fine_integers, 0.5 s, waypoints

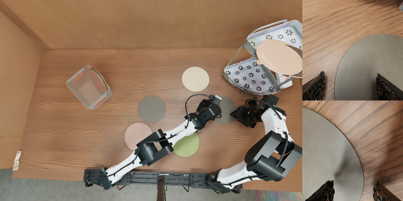R 320 -409 20, 14 21 -97, -56 -79 -25, 42. L 393 -290 20, 60 -53 -59, -56 -81 16, 54. Camera 152 -10 945, 27 7 -96, 3 -100 -6
32044,-40879,1952,-27606,8827,-1003,4186,39300,-28998,2042,24082,-6408,11255,5408

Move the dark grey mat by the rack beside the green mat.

32572,-40127,1107,-27662,8759,-1167,4072,38604,-29962,-151,23968,-6438,11375,5298
